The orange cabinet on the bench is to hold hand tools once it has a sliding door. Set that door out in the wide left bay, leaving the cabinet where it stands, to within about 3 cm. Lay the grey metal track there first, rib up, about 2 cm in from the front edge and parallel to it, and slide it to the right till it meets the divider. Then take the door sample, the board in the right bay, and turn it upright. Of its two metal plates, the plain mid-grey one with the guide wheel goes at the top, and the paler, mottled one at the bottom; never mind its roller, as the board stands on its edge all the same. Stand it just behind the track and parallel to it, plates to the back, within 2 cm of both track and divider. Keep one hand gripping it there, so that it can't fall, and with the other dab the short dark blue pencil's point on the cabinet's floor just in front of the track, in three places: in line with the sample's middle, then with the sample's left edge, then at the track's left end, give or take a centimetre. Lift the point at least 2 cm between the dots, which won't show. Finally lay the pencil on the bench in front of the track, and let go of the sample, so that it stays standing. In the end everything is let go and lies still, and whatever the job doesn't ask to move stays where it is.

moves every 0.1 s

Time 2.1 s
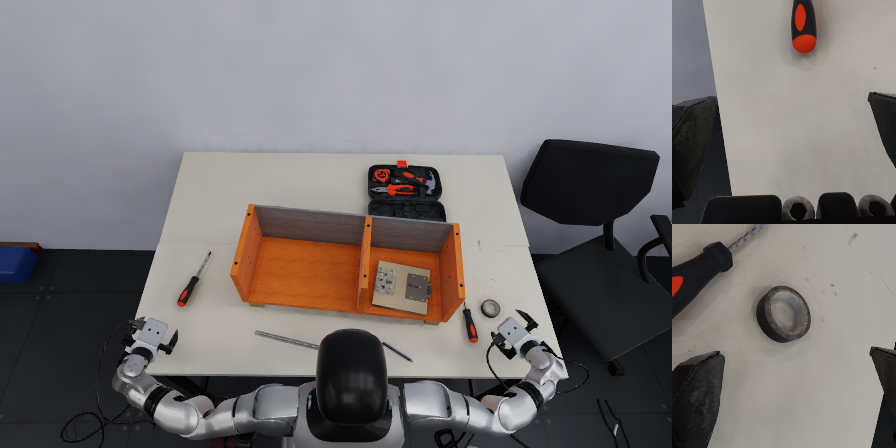C557 R623757340486558580566445552084e595722278 L394753332496556583588541477084e436722274

L507501499499503500460
L515501499498506500460
L528501499496510501464
L538500500496513501483
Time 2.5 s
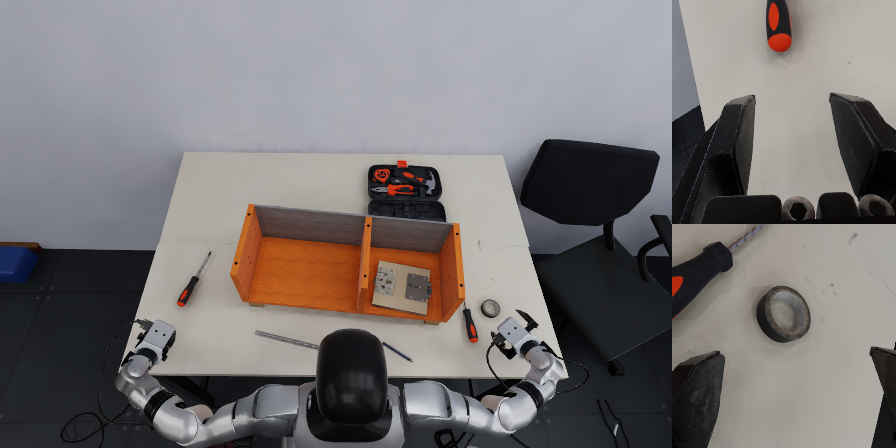C557 R623757340486558580566445552084e595722278 L400754330501561580585541468038e436722269

L550500500494518501494
L557500500494521500500
L562499500493523501500
L564500499492523501500
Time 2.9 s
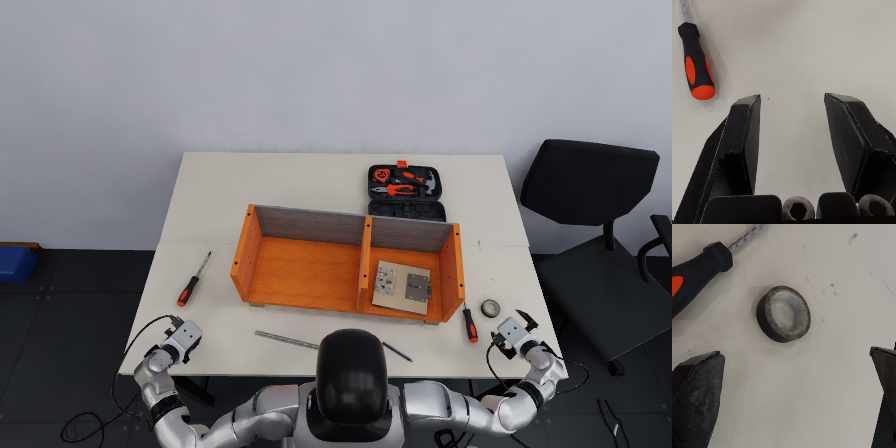C557 R623757340486558580566445552084e595722278 L416756329517568572575538446035e437720262

L564501497491523501500
L563501496491523501500
L563503495491524501500
L562504494490523501500
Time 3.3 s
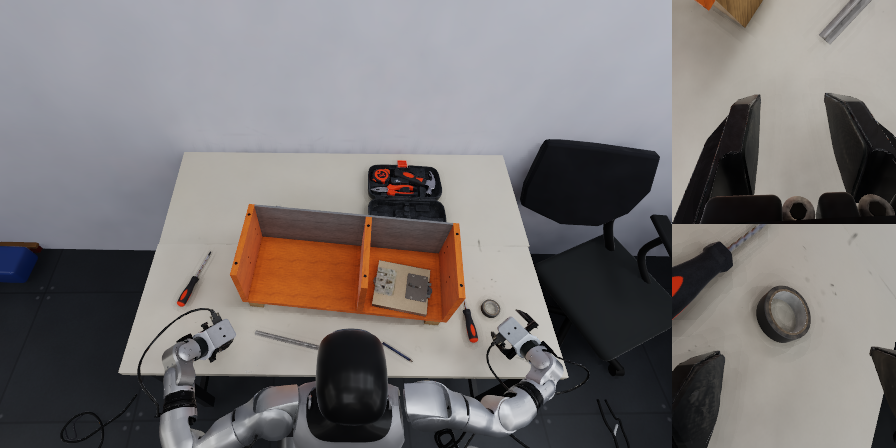C557 R623757340486558580566445552084e595722278 L439756328535575555555531423035e437716260

L562505493490523501500
L562506492489522501500
L562505493490522501500
L562507491489522501500
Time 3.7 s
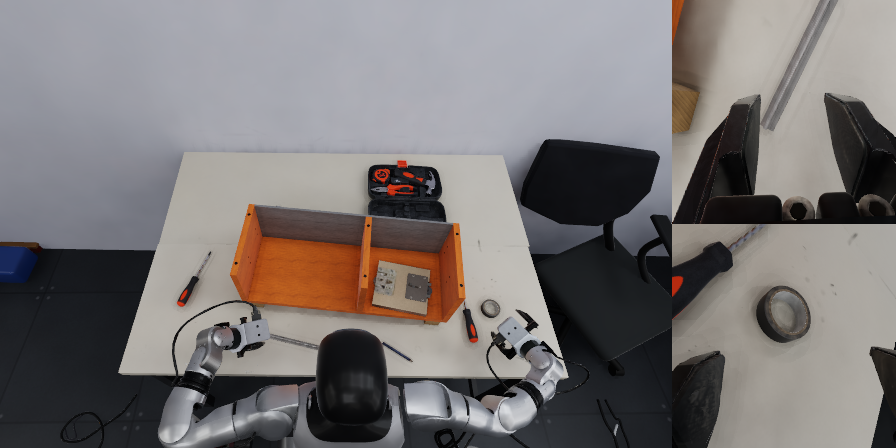C557 R623757340486558580566445552084e595722278 L464757327547583531524522405035e434711269

L559509491488521501500
L555512489486520501500
L545518487484517501500
L538525484483516502500
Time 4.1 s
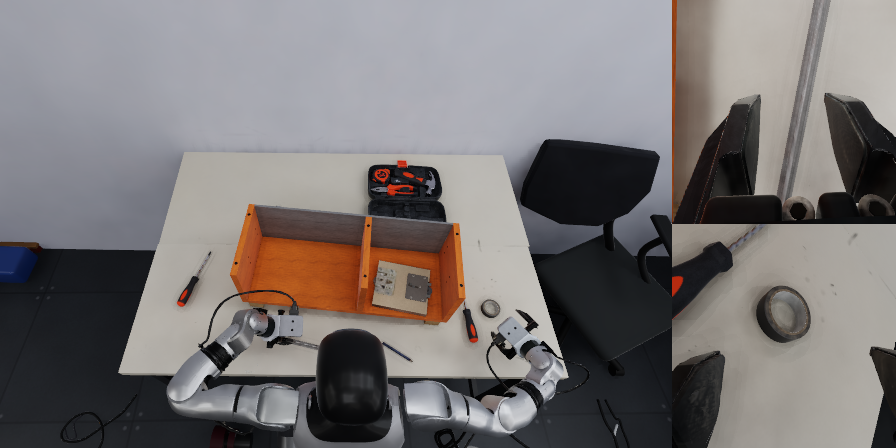C557 R623757340486558580566445552084e595722278 L484758327553584509498512401035e435712286

L526525489486515504500
L518520497490513505500
L511515501494510504500
L508511502496507503500
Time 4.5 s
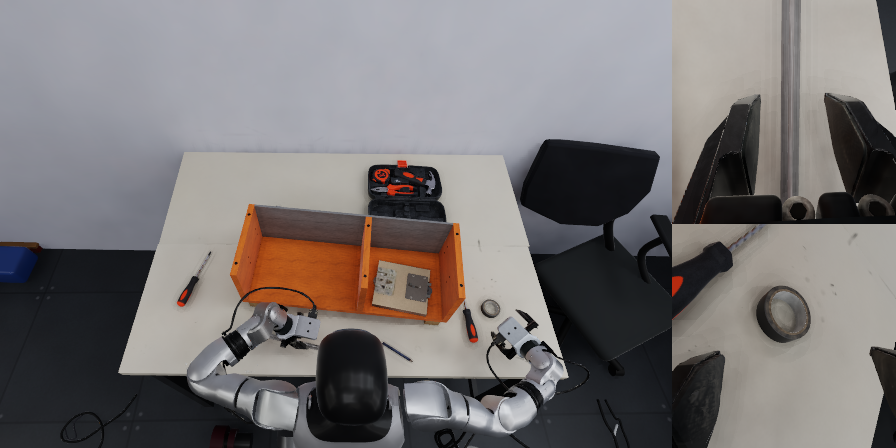C557 R623757340486558580566445552084e595722278 L491764325550586491482500402035e439721295

L504506502498504502500
L503501503
L501499504
L502498504
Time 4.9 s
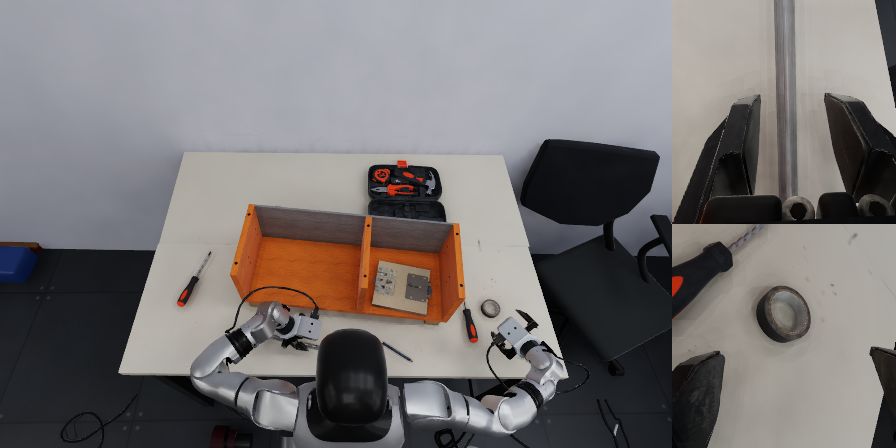C557 R623757340486558580566445552084e595722278 L492766325548587487480497402035e440722297

L503498505
L503497505
L502498504
L501499502
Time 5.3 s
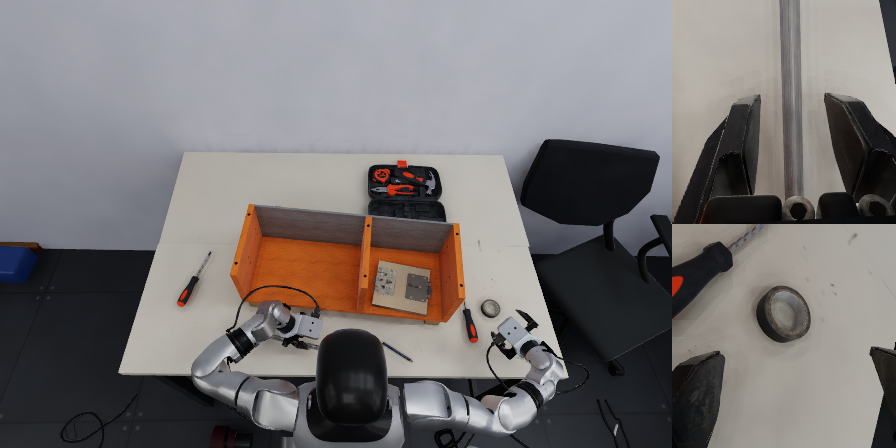C557 R623757340486558580566445552084e595722278 L492765326549587488479498402035e440722297

hold
hold
L500507500501500499486
L500516498501499499486
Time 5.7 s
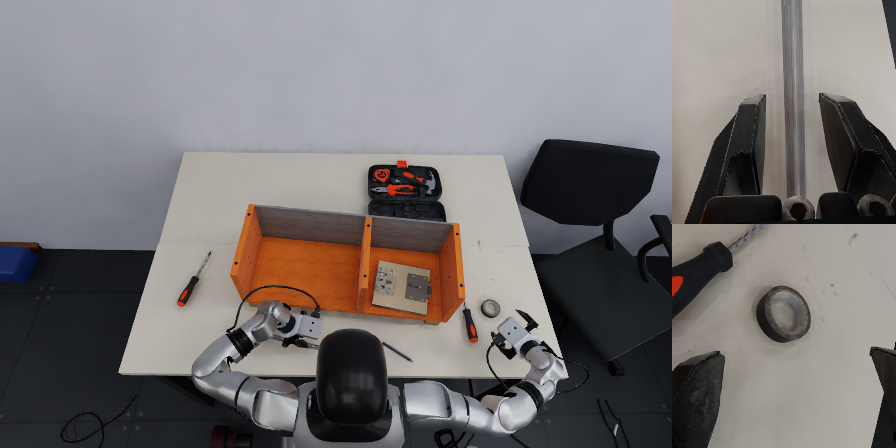C557 R623757340486558580566445552084e595722278 L492766326549587488479498402029e441722297

L500519498500499500493
L500517498
L499512498
L499509498
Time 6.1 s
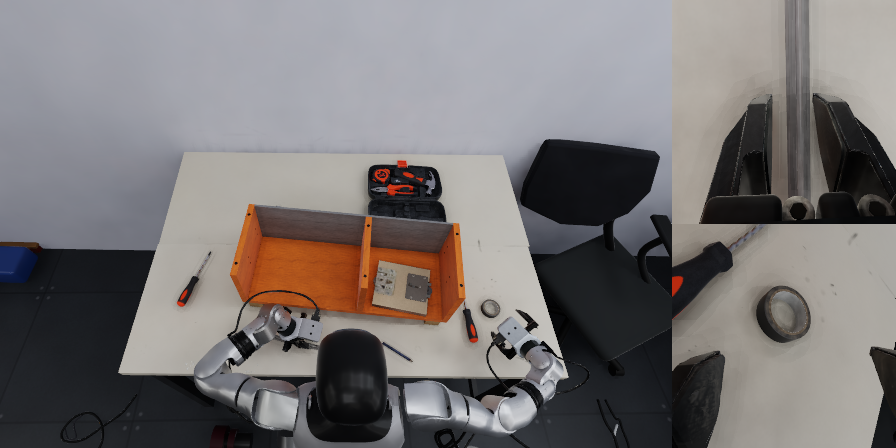C557 R623757340486558580566445552084e595722278 L492771326549587489480499402022e441725297

L499506497500501500478
L500504497499501500478
L499503497499500500491
L499503497499499500493
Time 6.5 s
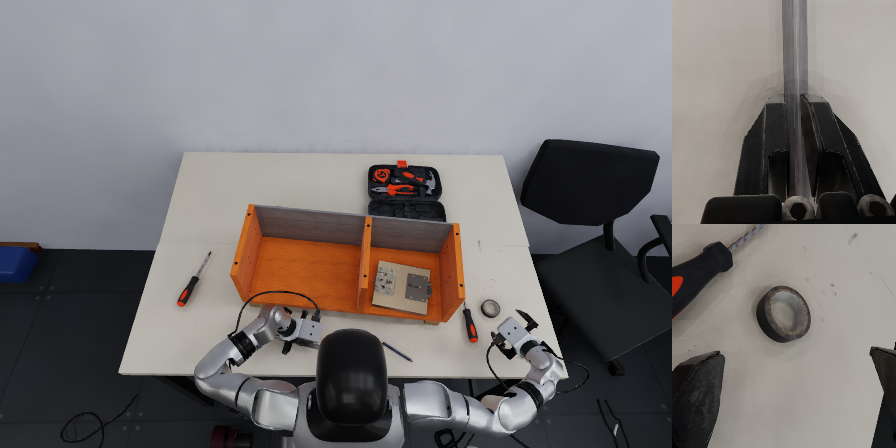C557 R623757340486558580566445552084e595722278 L492772326549586489479500402008e441725296

L499503497499499500493
L499503497499499500493
R494498497502498498475 L499503497
R488497493504495496475 L499502497
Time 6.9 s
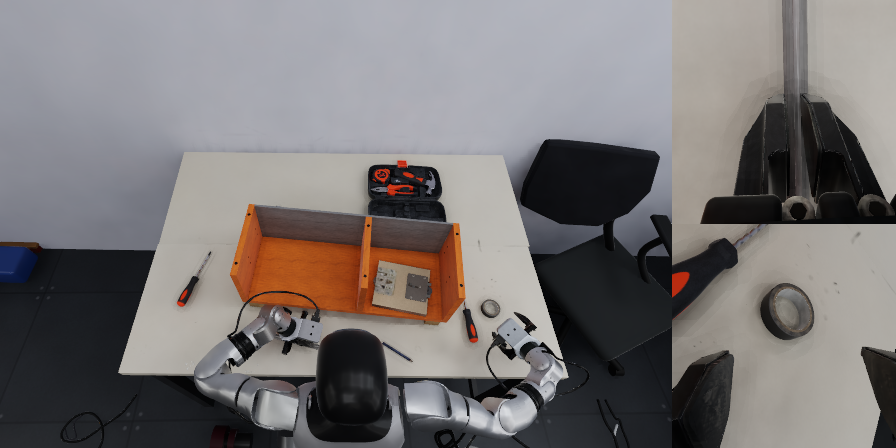C557 R622757338486559579564444553067e594722276 L492772326550586490479500402008e441725296

R476491490508491492485 L499494497
R468486489511488490500 L499485497498498501493
R457481486515484487500 L500470500499497501493
R451480484517481484500 L502458503499496499493
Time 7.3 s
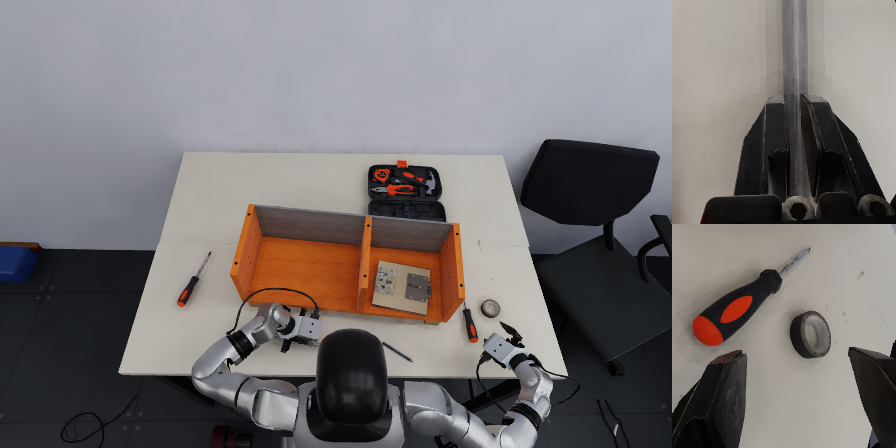C557 R611755332481552583549432554059e592722263 L492766326548587491482500402008e441722297

R445481487519479482500 L503451514499494499493
R442485489518479481500 L503449523499492499493
R441495496517480482500 L504458532499492499493
R442501502515481481500 L503470534497493499493
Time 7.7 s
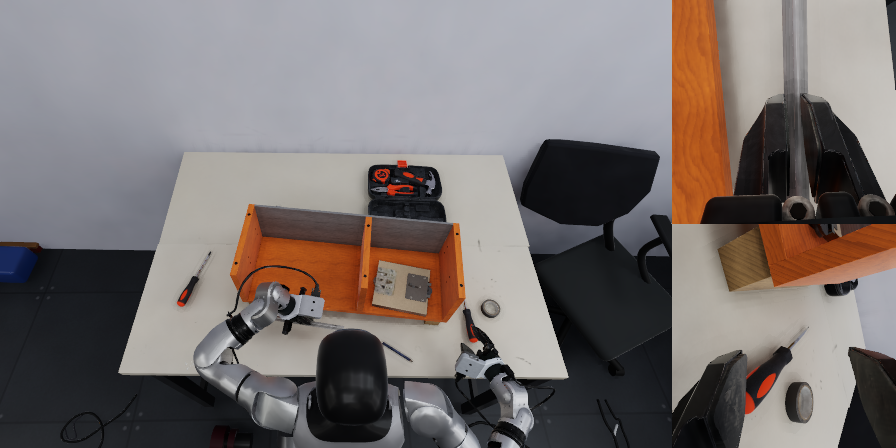C557 R592752329470539587522414546059e585726253 L494749336550586496489502401008e443716304

R448508507512483484500 L504486537497495499493e516487526
R453510508510485486500 L502497540498496501493e518488524
R462511511506490490500 L502505534498498501493
R468510513504493494500 L503509528
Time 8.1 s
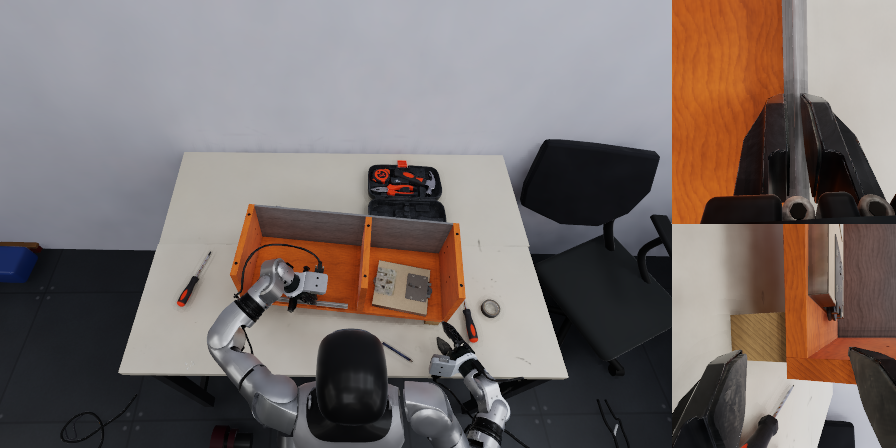C557 R576754333462533586502407536059e579734254 L495747348550586495492499400008e449713313

R478508513501497497500 L500511519
R484507510 L499510514
R491504505 L499505507e502495502
R494503501 L500502503e500494501
